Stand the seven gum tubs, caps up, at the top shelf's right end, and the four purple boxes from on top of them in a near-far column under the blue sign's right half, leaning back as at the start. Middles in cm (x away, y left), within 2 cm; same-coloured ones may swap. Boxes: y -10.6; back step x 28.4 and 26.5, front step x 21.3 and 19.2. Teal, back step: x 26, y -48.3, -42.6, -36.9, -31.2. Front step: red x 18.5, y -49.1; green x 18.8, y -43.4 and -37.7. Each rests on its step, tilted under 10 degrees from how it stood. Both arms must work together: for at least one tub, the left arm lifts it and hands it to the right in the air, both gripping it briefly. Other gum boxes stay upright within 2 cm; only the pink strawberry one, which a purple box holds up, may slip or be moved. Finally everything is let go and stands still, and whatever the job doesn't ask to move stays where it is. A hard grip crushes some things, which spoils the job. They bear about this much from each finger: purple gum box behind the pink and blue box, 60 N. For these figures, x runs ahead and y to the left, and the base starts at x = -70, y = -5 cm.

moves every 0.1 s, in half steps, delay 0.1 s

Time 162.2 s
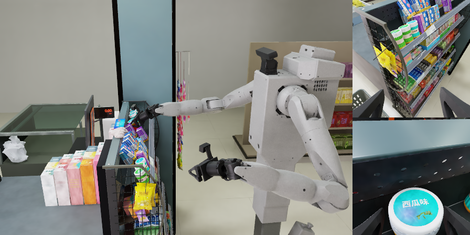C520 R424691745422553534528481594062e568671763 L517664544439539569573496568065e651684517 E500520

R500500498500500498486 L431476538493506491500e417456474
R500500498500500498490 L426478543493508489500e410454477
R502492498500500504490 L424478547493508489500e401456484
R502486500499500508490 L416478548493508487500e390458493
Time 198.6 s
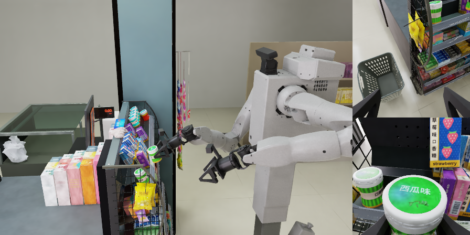C520 R470684616415547478477502597048e585707696 L526670538423557528534500594074e670614493 E500520

R492492646504490500500e508498634
R496494647504490500500
R498496647502490500500e507474662
R495496663504492500500e511460675
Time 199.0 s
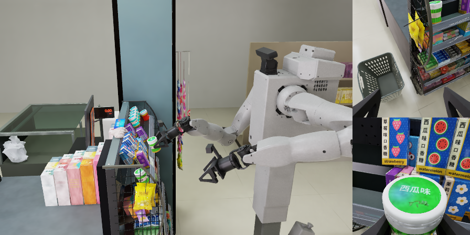C520 R468682639416547474471501596048e585707716 L526670538423557528534500594074e670614493 E500520

R490492684502498498500e516448683
R490490704e525436692
R490490716502504496500e535424696
R489488726502506496500e543412699
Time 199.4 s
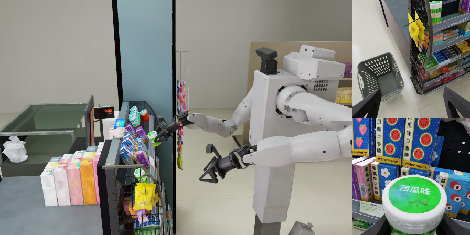C520 R466683662417549472469501595048e587701740 L526670538423557528534500594074e670614493 E500520

R492490737501506494500e551398699
R490488749501506494500e558384700
R489486759501508494500e565370697
R490484767501508494500e570358692
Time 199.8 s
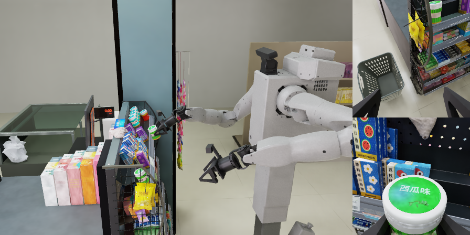C520 R465683683418551473470502595048e591694759 L526670538423557528534500594074e670614493 E500520

R489486777501510494500e575346684
R488486787503510494500e578338675
R487484795503512494500e577330662
R486480798503512492500e575328648
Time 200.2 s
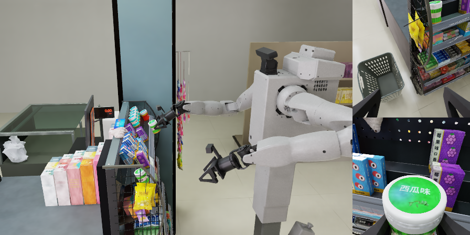C520 R464684712419553475473504596048e598680779 L526670538423557528534500594074e670614493 E500520

R488478801503512492500e571328633
R488476803503512494500e565330617
R484476798503510494500e555342597
R483478794503510494500e541358577
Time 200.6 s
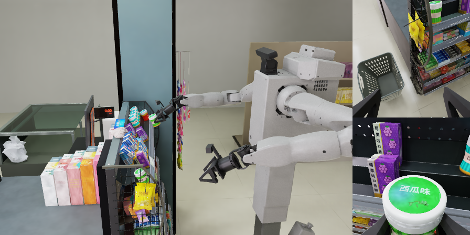C520 R462684742420556477476506597048e606664793 L526670538423557528534500594074e670614493 E500520

R477484777502508496500e524388553
R472490750504508498500e504426531
R473494688506508499500
R474492614
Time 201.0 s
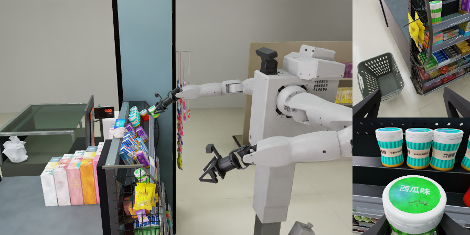C520 R459685783421558480480506598047e610649802 L526670538423557528534500594074e670614493 E500520

R471506541
R463516528
R465512508
R470506497
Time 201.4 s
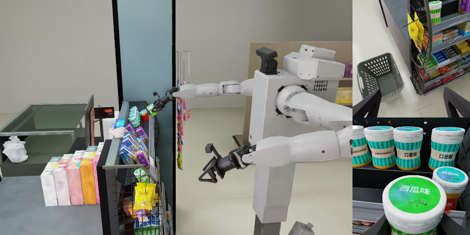C520 R454687800421559483482504598047e605651799 L526670538423557529535500594074e669614493 E500520

R483498494
R491492495
R496494498
R498494500
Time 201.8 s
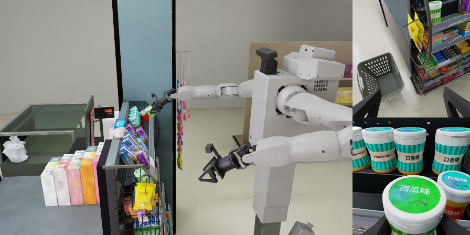C520 R451689799421558482481505598047e601654797 L526670538423557528535500594074e669614493 E500520

R498494500
R500494500
R500494500
R500496500
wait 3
R492504497
R486508496
R471518493500500502500
R457530485
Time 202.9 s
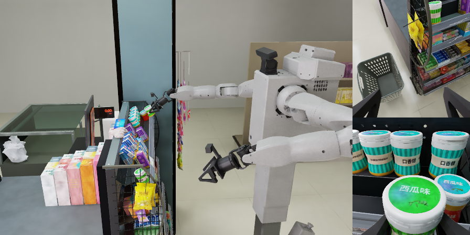C520 R449689800420558483482504598047e599655795 L526670538423557528535500594074e669614493 E500520

R454536483500498502500
R454532483
R471524491
R486518498
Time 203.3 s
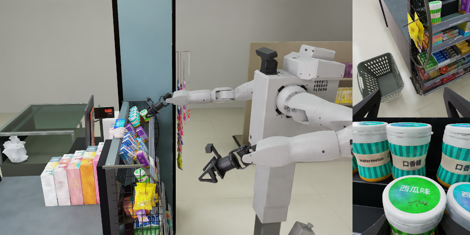C520 R442697797421558481480504598047e592660790 L526670538423557528535500594074e669614493 E500520

R498518500
R504518504
R504512502
R502506498
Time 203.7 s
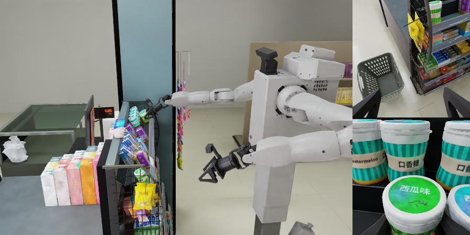C520 R440699798420557482480504598047e590662788 L526670538423557528535500594074e669614493 E500520

R502506496500500500514
R500504496500500500511
R500502498500500500506
hold
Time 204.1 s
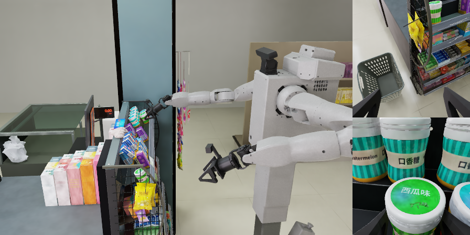C520 R440700798420557482480504598058e591662788 L526670538423557528535500594074e669614493 E500520

hold
hold
R509494507
R518490514
R540478521
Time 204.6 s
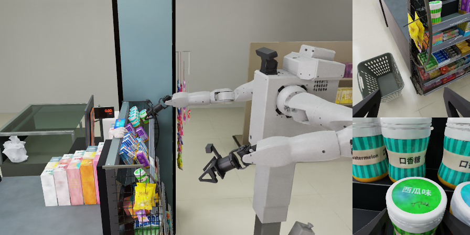C520 R441701797420557481480504598058e592662789 L526670538423557528535500594074e670614493 E500520

R559464533
R555462529
R546470520
R530482504
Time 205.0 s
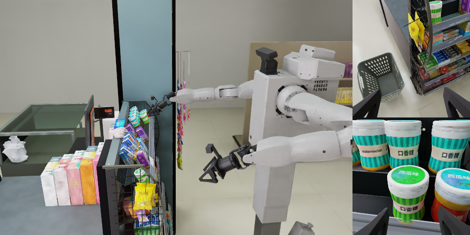C520 R448695801419556481480504598058e600657795 L526670538423557528534500594074e670614493 E500520

R521490496
R512496501
R506498501
R502496504
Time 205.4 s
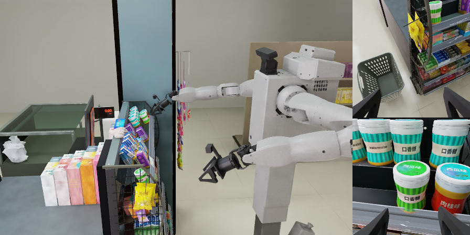C520 R453693801420556481480504598058e604654798 L526670538423557528535500594074e670614493 E500520

R500494504
R500494502
R502494502
R502494504
R500494502
hold
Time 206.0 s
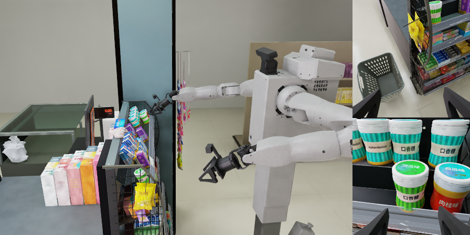C520 R453692801420557481480504598058e604654798 L526670538423557528535500594074e670614493 E500520

hold
hold
R498492500500502500460
R496486500500506500460
R490468501502516500460
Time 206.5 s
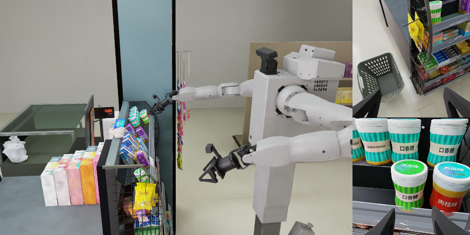C520 R453693801420557482481504598043e604653798 L526670538423557528535500594074e670614493 E500520

R486456500504522500478
R482452498502522498500
R478456499502524498500
R464456500500524498500
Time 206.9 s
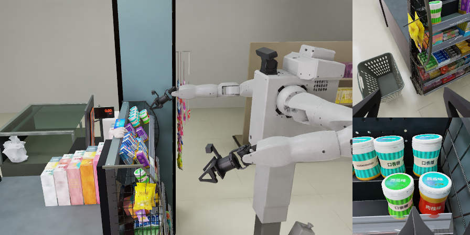C520 R451684805419559499498500600000e602654797 L526670538423557528535500594074e670614493 E500520

R454460499498522498500
R439462505496522496500
R434472512497522494500e413502453
R428478514497522492500e405492449
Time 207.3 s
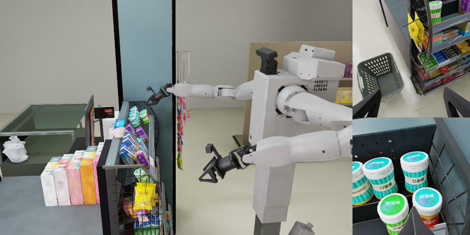C520 R443678806422561511513500599000e593658791 L526670538423557528535500594074e669614493 E500520

R421474521497524492500e394482441
R419474521497524492500e389476437
R415476518495522489500e385468430
R418484514495520489500e386462428
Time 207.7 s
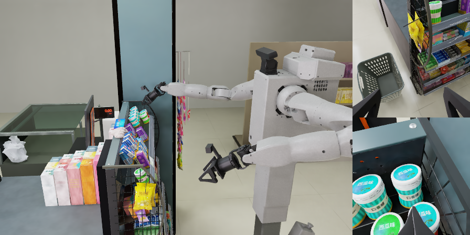C520 R434677809426565518523500597000e581657785 L526670538423557528535500594074e669614493 E500520

R418490512495520487500e384456424
R422494511495518489500e387448420
R424496509495516489500e387442416
R433498506495514489500e398442422
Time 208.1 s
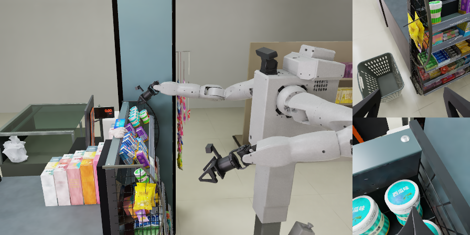C520 R426679812431569523531500595000e568653776 L526670538423557528535500594074e669614493 E500520

R441502501495510491500e408442425
R452502498497508494500e425448435
R462500498498506498500e442456447
R476494495
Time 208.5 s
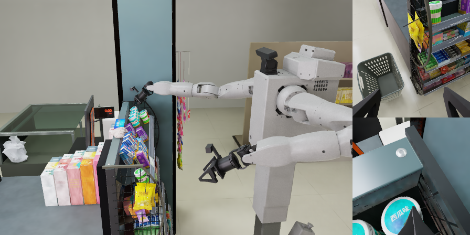C520 R418681814437573526537499593000e556646767 L526670538423557528535500594074e669614493 E500520

R490490497
hold
hold
hold
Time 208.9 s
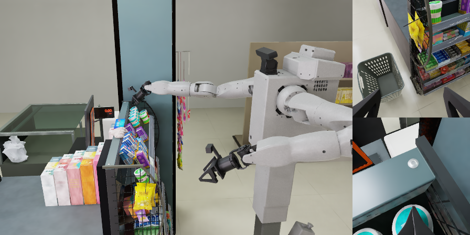C520 R415680812436573525537500593000e553644763 L526670538423557528534500594074e670614493 E500520

R507506505498500498500
R513514508498502496500
R515520510
R513520508
R510514503
R508512501
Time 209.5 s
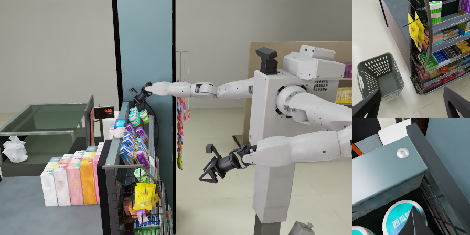C520 R418683813437574526538500593000e554645764 L526670538423557528534500594074e670614493 E500520

R508512501
R504508498
R504508498
R504508498
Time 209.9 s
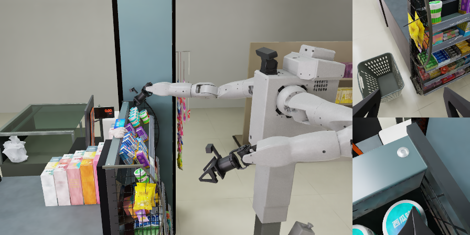C520 R418683813437573526538500593000e555646765 L526670538423557528534500594074e670614493 E500520

R504508498
R504508498
R504508498
R504506498
R504504498
R502504498e498490502
R502504500e498490502
R504502502
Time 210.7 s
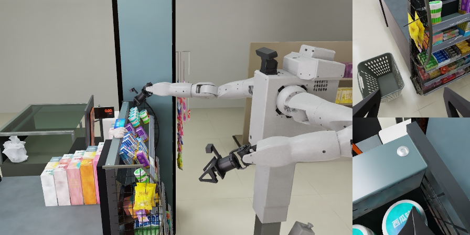C520 R418684813437573526538500593000e555646766 L526670538423557528534500594074e670614493 E500520

R503502504
hold
hold
R500492500
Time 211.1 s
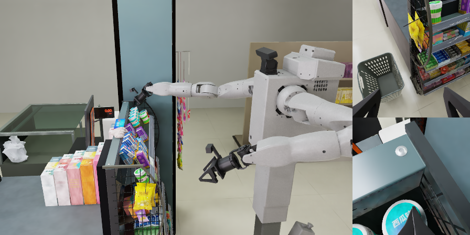C520 R418683813437573525538501593000e555645766 L526670538423557528534500594074e670614493 E500520

R496484500
R494470499502500500500
R490460497
R503454492503494508500
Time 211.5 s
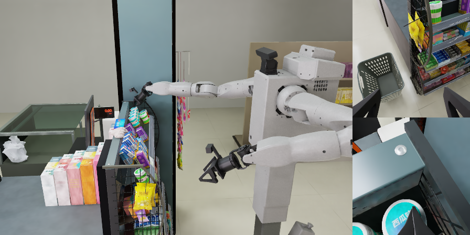C520 R419683813439575525538500592000e556645767 L526670538423557528534500594074e670614493 E500520

R514450488504490515500
R532456488504488517500
R546464504506492513500e583502583
R547462496504488515540e585490583
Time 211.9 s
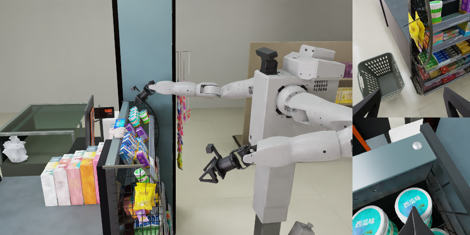C520 R423679809434572523532499595000e564648775 L526670538423557528534500594074e670614493 E500520

R545454491504486517540
R551452480504482521540
R562470469504478521529
R576478455504470521515e615454580
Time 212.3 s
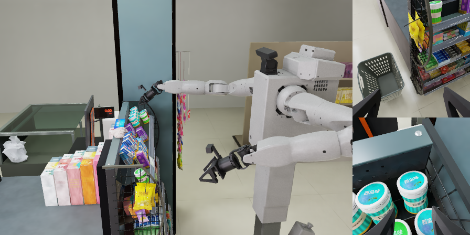C520 R432676807428567518524499597043e579647787 L526670538423557528534500594074e670614493 E500520

R587480444504466521506e621434579
R588476422504464521500e612426570
R587474400502464520500e602424559
R581482367500464516500e581432544
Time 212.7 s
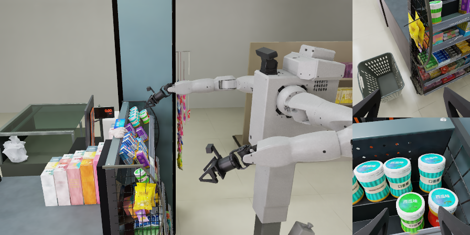C520 R446676796419559504505500600058e598640800 L526670538423557528534500594074e670614493 E500520

R573492348499466512500e557448529
R551490345499472510500
R534488347499478510500
R520482343497484512500
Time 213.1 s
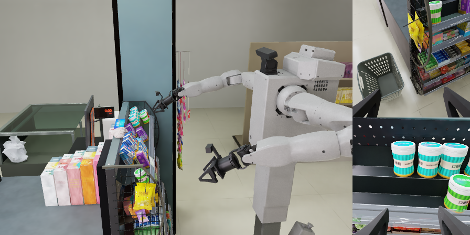C520 R460678770418555488485499599058e608633805 L526670538423557528535500594074e669614493 E500520

R511480338495486511500
R503480333495486509500
R502480329493488507500
R500474329493488509500
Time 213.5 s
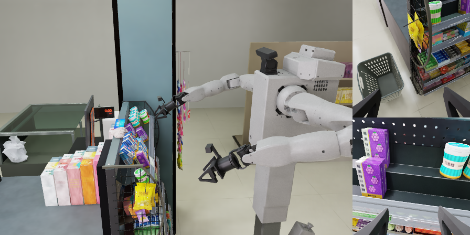C520 R463679746417553483479498598058e605638803 L526670538423557528535500594074e669614493 E500520

R502474329493488509500
R504474331493488509500
R504472329493488509500
R503472335493490509500
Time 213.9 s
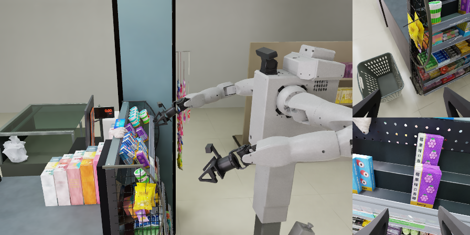C520 R465680713418552478473498596058e594653794 L526670538423557528535500594074e669614493 E500520

R501470387493494507500
R501468391493494507500
R498470431495498507500
R500468397493496507500e461546439
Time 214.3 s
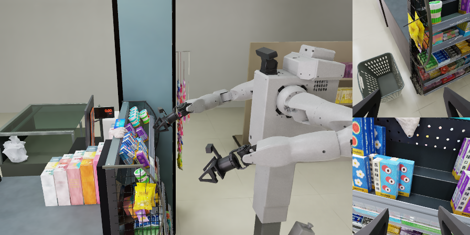C520 R467681692418552474469498595058e586663785 L526670538423557528535500594074e670614493 E500520

R506476364493496505500e448560413
R510480330494496503500e435570386
R517480305490494503500e431572367
R515476300490498503500e431568353
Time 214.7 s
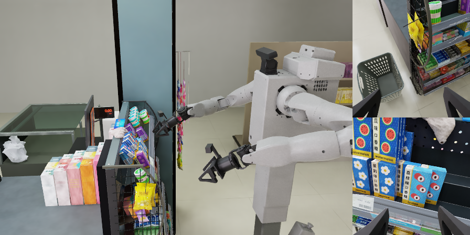C520 R468682672418551473468498595058e578673770 L526670538423557528535500594074e669614493 E500520

R513474298492500503500e430564337
R517474287492502501500e434560319
R523478271492502499500e439556302
R524482261490502499500e451560281
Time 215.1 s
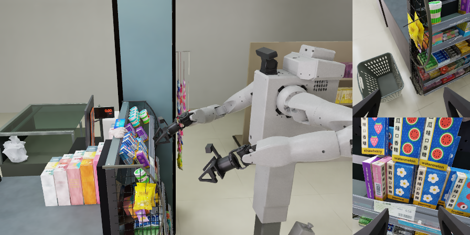C520 R469683652418551473469500595058e571682754 L526670538423557528535500594074e669614493 E500520

R523486251490502497500e493590231
R519500253490504497500e512588220
R519518249491506493500e528580211
R517540254489508491500e535566220
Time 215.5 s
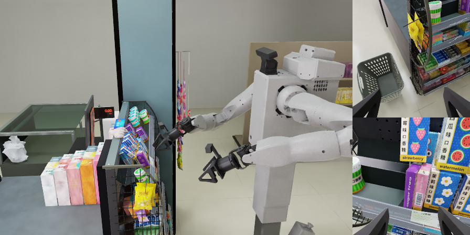C520 R470683628418551473469501595058e567690731 L526670538423557528535500594074e669614493 E500520

R514552256489508489500e540552227
R500554276489508489500e533534252
R487556301491506491500e526516279
R479546334491506493500e521506317
